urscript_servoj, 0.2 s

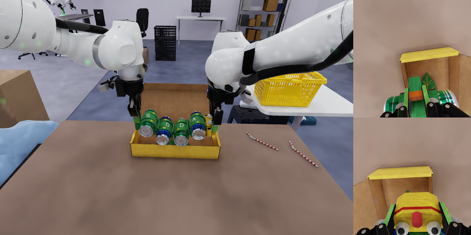R joints -6 13 35 -108 -7 120 124, 539 -133 150, -1 1 -100, -100 -1 1, 75. L joints -17 8 -8 -109 -1 116 -112, 536 165 174, -1 -2 -100, 100 1 -1, 24. Camera -113 2 595, 84 1 -54, 2 -100 1
servoj([-0.1041, 0.2309, 0.6090, -1.8893, -0.1189, 2.0948, 2.1629]) # right
rq_move(38) # right
servoj([-0.2901, 0.1401, -0.1397, -1.8969, -0.0110, 2.0178, -1.9533]) # left
rq_move(184) # left

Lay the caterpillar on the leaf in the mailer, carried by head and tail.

servoj([-0.0836, 0.2609, 0.5920, -1.8321, -0.1611, 2.0644, 2.1854]) # right
rq_move(154) # right
servoj([-0.2858, 0.1726, -0.1318, -1.8341, 0.0069, 1.9913, -1.9404]) # left
rq_move(254) # left
